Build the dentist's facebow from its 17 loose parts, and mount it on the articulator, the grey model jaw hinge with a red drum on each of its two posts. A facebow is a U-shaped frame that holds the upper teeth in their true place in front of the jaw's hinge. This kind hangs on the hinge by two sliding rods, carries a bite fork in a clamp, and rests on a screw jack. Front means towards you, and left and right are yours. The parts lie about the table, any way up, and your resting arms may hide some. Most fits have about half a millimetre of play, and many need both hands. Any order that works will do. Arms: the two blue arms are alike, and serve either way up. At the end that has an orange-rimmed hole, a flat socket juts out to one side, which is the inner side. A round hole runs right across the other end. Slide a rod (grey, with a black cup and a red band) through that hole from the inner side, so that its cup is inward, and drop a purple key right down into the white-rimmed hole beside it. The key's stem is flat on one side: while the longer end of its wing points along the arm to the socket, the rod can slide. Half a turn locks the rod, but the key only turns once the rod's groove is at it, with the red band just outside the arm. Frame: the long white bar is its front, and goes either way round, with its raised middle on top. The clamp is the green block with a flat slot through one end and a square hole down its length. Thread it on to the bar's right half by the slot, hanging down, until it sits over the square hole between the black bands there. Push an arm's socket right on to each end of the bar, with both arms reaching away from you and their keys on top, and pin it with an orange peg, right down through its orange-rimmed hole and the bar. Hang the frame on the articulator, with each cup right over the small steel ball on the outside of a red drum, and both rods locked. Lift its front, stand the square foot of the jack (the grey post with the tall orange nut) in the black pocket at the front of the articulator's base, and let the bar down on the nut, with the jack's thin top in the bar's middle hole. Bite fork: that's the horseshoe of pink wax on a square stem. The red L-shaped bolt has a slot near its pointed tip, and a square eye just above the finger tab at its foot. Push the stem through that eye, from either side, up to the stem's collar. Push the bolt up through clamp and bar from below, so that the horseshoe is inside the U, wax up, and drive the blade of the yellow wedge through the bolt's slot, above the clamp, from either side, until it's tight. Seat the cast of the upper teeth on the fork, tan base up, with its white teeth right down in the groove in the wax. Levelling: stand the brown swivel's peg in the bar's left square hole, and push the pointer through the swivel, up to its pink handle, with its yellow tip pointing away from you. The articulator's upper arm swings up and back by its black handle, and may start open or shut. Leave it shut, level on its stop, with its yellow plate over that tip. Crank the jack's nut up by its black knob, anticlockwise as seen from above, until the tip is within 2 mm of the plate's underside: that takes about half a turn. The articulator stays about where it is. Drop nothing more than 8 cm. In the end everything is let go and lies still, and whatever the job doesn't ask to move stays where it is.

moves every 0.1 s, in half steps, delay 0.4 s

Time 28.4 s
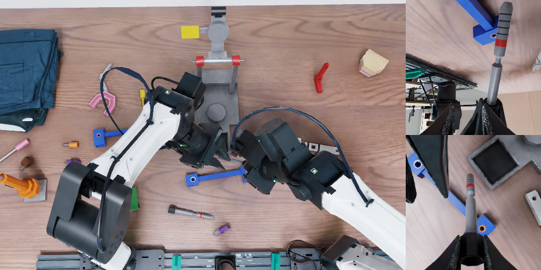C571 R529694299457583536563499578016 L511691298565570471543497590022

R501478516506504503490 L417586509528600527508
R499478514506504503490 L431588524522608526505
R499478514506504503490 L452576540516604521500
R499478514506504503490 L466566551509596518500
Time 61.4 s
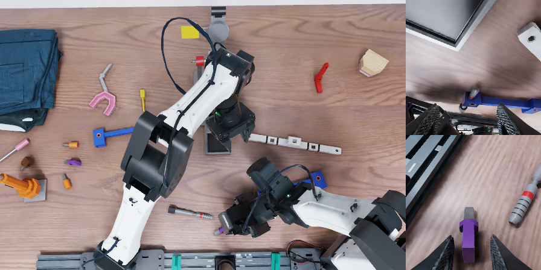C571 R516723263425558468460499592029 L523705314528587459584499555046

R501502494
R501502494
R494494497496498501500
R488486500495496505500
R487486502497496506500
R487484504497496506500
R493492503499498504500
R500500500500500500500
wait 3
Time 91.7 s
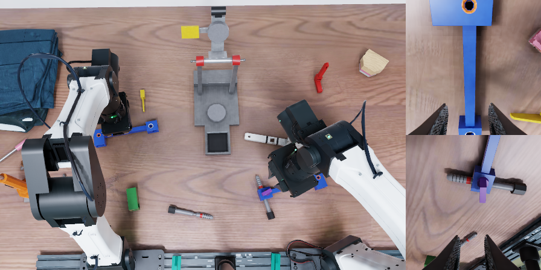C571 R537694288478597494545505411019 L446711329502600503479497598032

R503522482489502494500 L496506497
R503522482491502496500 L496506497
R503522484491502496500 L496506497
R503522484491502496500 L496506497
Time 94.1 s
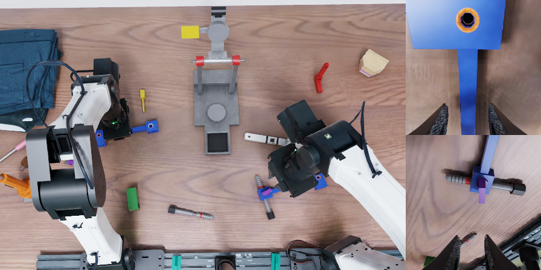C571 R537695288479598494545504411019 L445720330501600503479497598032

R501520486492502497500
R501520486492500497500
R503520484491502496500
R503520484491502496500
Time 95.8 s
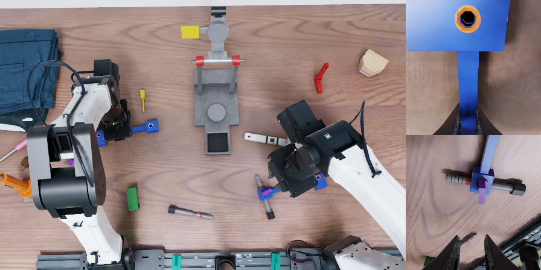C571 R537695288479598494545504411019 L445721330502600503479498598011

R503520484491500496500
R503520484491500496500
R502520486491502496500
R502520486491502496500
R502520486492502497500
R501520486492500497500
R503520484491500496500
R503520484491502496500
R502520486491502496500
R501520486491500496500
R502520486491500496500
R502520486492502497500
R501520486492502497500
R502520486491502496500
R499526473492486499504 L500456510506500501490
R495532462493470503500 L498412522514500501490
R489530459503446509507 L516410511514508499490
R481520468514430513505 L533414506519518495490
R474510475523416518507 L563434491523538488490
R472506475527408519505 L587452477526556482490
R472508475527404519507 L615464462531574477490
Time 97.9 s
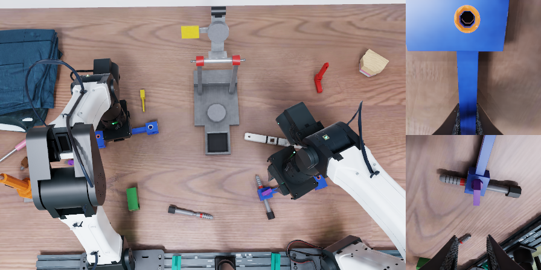C571 R538697285480598491554503416025 L445717329503600502479499598011

R472510475529402517505 L627464458533584473490
R472510475531402518507 L632462453536588472490
R474510473531402518505 L632464453536590470490
R474508473533402518507 L631464448538592470490
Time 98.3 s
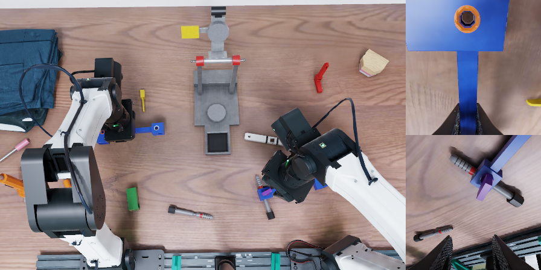C571 R535696283474596496582520446034 L455712325511599510500490599011

R472508475534402516505 L630462446538592468490
R472508473536402517507 L630460444540592469490
R472510475536402517505 L630460444541592467490
R474510473536402515500 L630460442543590467490
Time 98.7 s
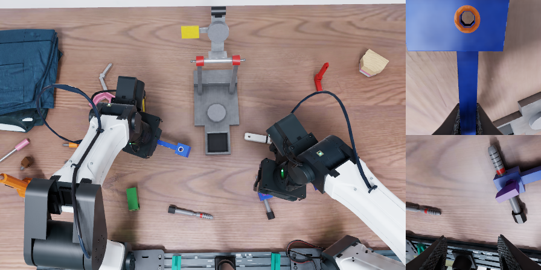C571 R532696280467594500594533493043 L475710318531594517539471587011

R472510473536402515500 L629460440543590465490
R473508471538404515500 L617468440539582466490
R473508471540404515500 L604476441532576469490
R473508471540404515500 L582478450525560474490
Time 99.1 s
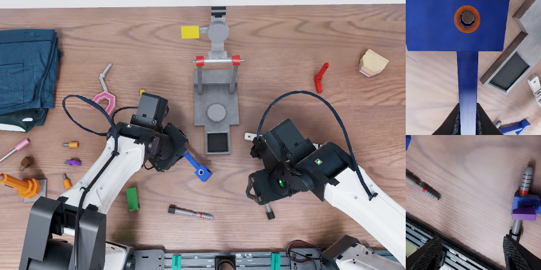C571 R530696279460591502583536542049 L494707310552584515566449555011

R475510471540404515500 L569480457520550479490
R477510471536410513500 L543486467513532486490
R477510471534416512500 L527488476508520491490
R479510472528430511500 L517490485503512492490
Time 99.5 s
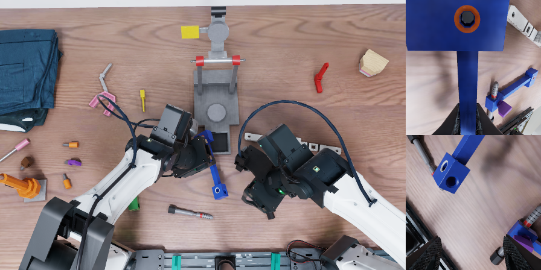C571 R527696278452588502552526581049 L510705302568573506572433518011

R483512472521442510500 L515488486503510494490
R490512474511462506500 L514490488501508494490
R492514476503476505500 L512490488501508494490
R490504486503486505500 L509490494501506496490
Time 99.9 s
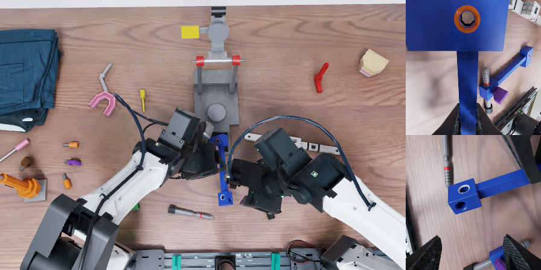C571 R525696279447585500515509599049 L514704300571571502570429507011

R487494496503492505500 L504490499501502496490
R489494496501494504500 L504490499
R489496496501494504500 L507490497
R489496496501494504500 L507490495501504496490
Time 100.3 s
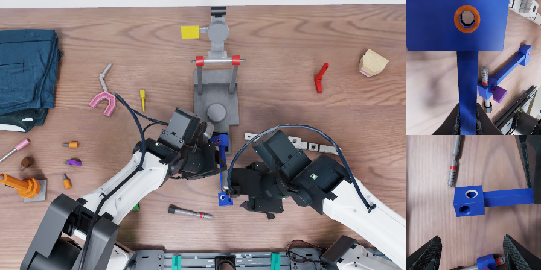C571 R524696279446584499501502600049 L514704300571570501570429506011

R489496496 L507490495501504496490
R489496496 L507490495501504496490
R489496496 L507490495501504496490
R489496496 L507490495
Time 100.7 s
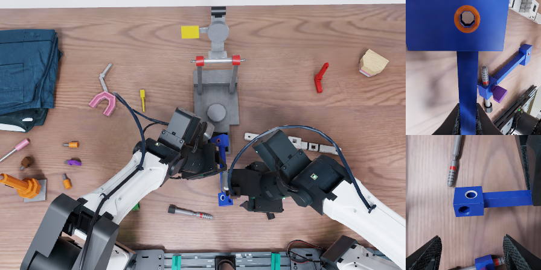C571 R524696279446584499500501600049 L514704300571570501570429506011

R489496494 L507490497
R491496494 L507490497
R492496497 L504492499
R494498497 L504492499
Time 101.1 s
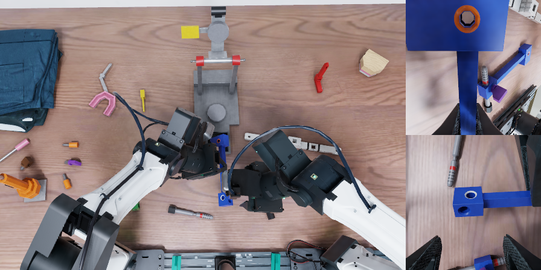C571 R524696279446584500499500600049 L514704300572570501570429506011

R494498497 L504492499
R494498497 L504492501
R494498497 L502492500
R494498497 L502492500
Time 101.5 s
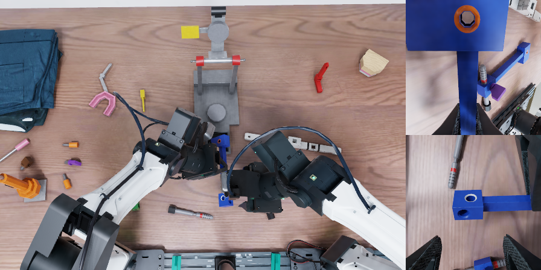C571 R524696279445584499499500600049 L514704299572569500569428506011

R494498497 L504492501
R494498497 L504492501
R496498497 L504492501
L504492501
L504492501
L504492501
R496528487490502498500 L502492502
R494556475482502497500 L501492504
R493570470480502496500 L501492504
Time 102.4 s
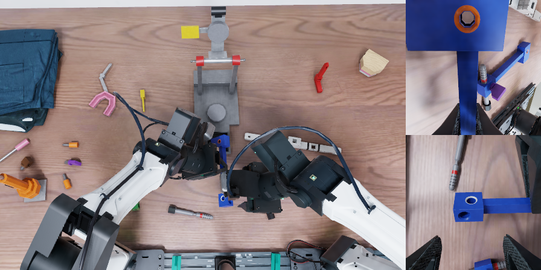C571 R523695278445583499498500600049 L514704299572569500569428506011

R502576466481502493500 L504492503
R503560472485502493500 L504492503
R504548476487504494500 L504492503
R511546484490506490500 L501492504
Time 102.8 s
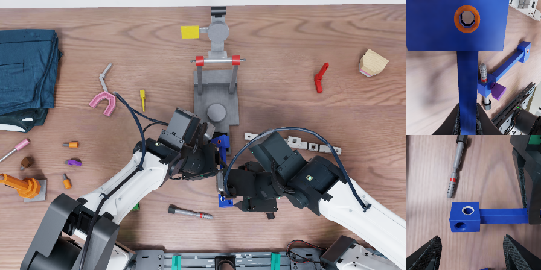C571 R520699278443582497497501600049 L514704299572569500569428506011

R514544488492506488500 L501492504
R518540489494506489500 L501492504
R518536489494506489500 L504492503
R521536487494504489500 L504492503
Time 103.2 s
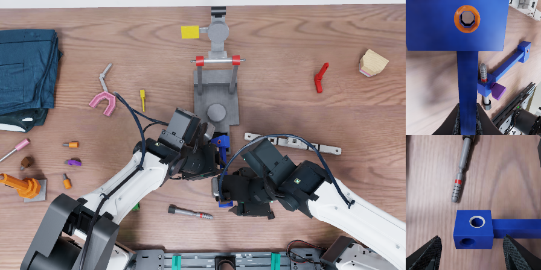C571 R518703277442581495496503600049 L514704299572569500569428506011

R521534487494504489500 L504490503
R513518496499502494500 L504490503
R503500505505500497500 L504490503
R506500503 L504490503
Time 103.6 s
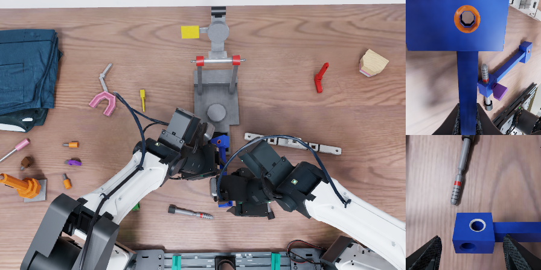C571 R517704277442581495497503600049 L514704299571570500570429505011

R506502503 L506490503
R506502503 L506490503
R506502503 L504490503
R506502503 L504490503
R506502503 L504490503
R504502503 L504490503
R504500503 L504490503
L504492503
L504492503
L504492503
L504492503
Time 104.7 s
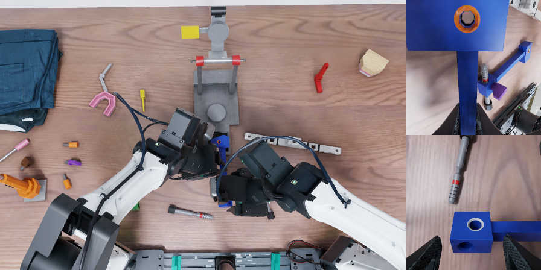C571 R518704277443582497497502600049 L514704299572570500570428505011

L504492503
R502500500500502500460 L501492504
R500500500500502500460 L501494504
R500502500500500502470 L502496502
R500502500500500502470 L502496502
R500502500500500500470 L502496502
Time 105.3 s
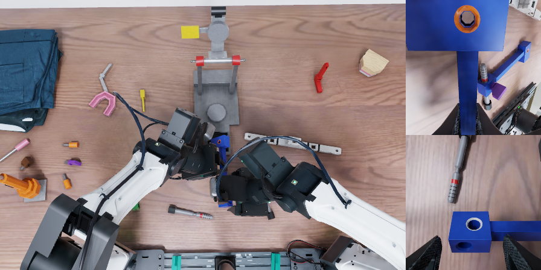C571 R518704277443582497497501600030 L514704299572570500569428506011

L502496500
L502496500
L502496502
L502496502
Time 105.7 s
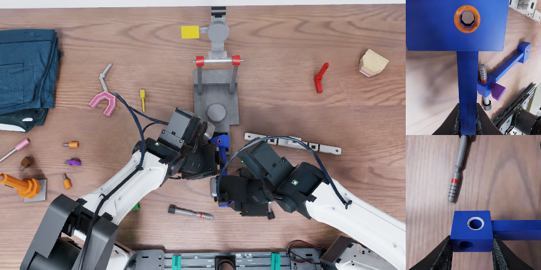C571 R518704277443582497497501600031 L514703299572570500569428505011

L502496502
L502496502
L502496502
L502496500
L502496500
L502496500
L502496502
L502496502
L502496500
L502496500502500498514
L502496502502500498514
L502498502502500498511
R503504496 L498506502
R503504496 L498508502
R503504496 L498508502
R503504496 L498508502
R503504496 L498508502
